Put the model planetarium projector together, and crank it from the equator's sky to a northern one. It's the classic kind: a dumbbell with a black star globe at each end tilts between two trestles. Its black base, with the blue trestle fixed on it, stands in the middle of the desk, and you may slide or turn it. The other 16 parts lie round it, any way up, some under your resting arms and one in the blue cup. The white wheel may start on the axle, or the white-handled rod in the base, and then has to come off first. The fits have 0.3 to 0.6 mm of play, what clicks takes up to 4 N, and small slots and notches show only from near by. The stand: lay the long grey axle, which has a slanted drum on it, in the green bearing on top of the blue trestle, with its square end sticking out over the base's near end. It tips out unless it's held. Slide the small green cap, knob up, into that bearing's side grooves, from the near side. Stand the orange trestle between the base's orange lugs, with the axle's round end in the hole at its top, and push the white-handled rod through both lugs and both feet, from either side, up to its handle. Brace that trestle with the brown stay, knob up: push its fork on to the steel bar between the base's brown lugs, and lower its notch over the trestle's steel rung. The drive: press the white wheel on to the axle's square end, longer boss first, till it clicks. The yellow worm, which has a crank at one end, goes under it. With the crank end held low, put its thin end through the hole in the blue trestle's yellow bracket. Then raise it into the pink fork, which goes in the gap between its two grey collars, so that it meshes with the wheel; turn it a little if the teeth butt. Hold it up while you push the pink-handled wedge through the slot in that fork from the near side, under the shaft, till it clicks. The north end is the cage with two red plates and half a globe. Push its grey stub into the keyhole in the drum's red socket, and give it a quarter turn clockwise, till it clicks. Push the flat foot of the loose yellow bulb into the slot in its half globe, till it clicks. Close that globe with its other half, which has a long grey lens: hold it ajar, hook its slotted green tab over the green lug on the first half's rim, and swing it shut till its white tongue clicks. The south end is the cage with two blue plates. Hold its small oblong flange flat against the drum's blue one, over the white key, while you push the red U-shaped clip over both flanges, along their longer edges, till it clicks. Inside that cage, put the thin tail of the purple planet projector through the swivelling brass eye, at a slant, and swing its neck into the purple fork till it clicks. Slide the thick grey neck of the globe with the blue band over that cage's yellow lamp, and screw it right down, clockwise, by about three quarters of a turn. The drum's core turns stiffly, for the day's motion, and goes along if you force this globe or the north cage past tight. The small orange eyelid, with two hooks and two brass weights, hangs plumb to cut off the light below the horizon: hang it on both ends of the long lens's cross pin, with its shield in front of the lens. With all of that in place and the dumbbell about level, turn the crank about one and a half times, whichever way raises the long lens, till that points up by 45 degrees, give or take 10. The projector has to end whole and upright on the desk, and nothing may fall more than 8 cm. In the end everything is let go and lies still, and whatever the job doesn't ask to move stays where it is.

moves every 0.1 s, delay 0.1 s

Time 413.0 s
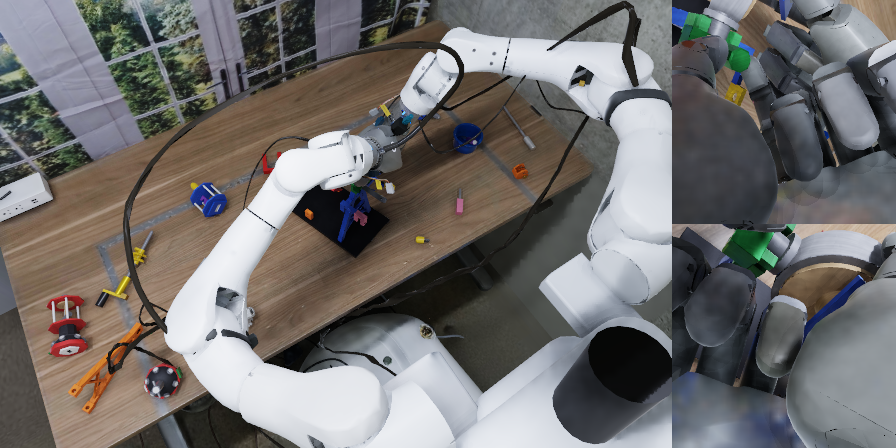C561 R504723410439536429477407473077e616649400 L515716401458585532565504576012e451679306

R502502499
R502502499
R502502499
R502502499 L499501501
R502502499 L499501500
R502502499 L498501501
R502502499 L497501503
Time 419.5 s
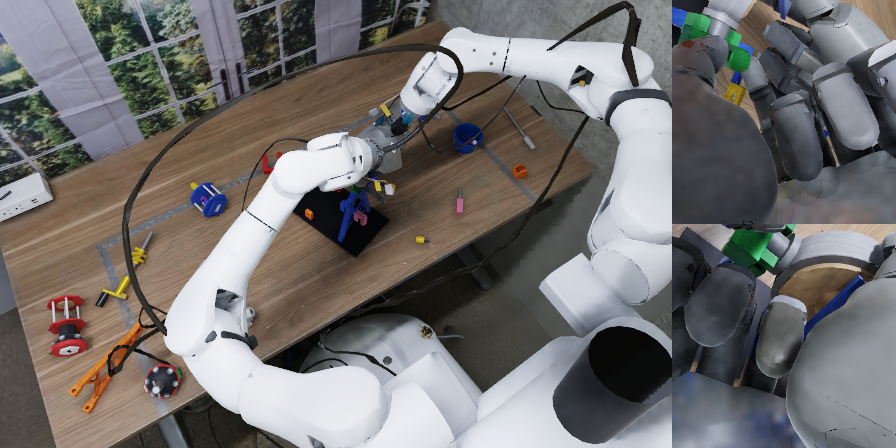C561 R504723410439536429477407473077e616649400 L515717402458585533565503576012e451680306

R501502499 L497504499
R502502499 L496504500
R502502499 L495504501
R501502499 L500500500500500500491
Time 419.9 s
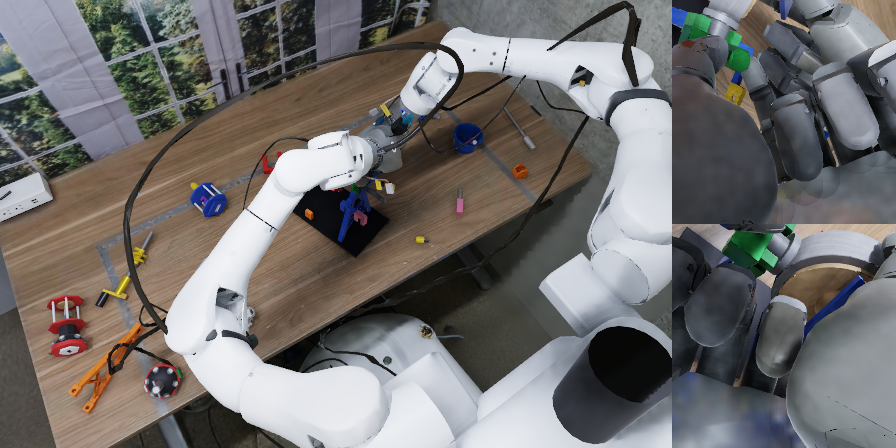C561 R504723410439536429477407473077e616649400 L515717402458585532565504576012e451680306

R502502499
R502502499
R501502499
R501502499
R502502499
R502502499
R502502499
R501502499
R501502499
R502502499 L499501500
R502502499 L499502499
R501502499 L498502498
R501502499 L498503498
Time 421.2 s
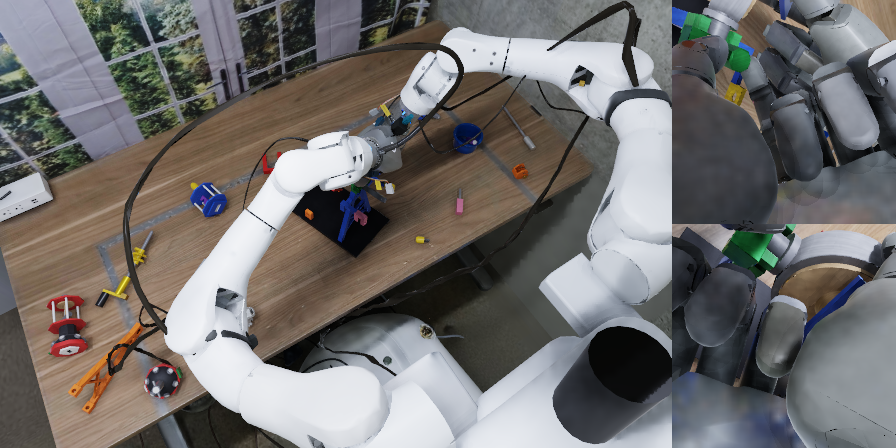C561 R504723410439536429477407473077e616649400 L515717402458585532565503576012e451680306

R501502499 L498503498
R502502499 L497504498
R502502499 L496504499
R501502499 L495504500
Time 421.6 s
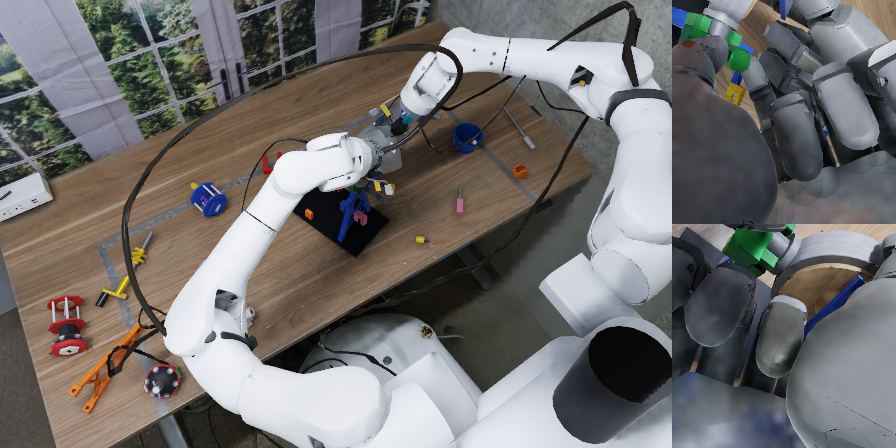C561 R504723410439536429477407473077e616649400 L515717402458585533565503576012e451680305

R501502499 L494504501
R502502499 L492504502
R501502499 L500500500500500500491
R501502499
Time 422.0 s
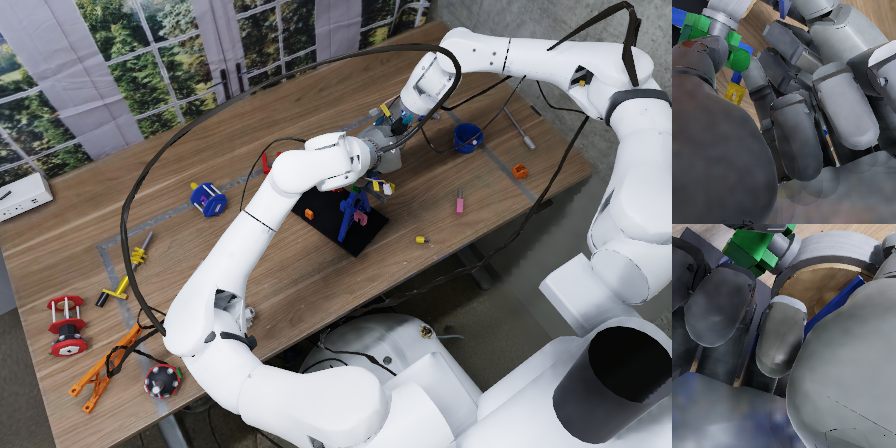C561 R504723410439536429477407473077e616649400 L515717402459585533566502575012e451680305

R502502500
R501502499
R501502499
R502502499
R501502499
R501502499
R502502500
R501502499
R501502499 L499501500
R502502499 L498502499
R501502499 L498502498499500501491
R501502499 L498503498
R502502500 L498503498498500502491
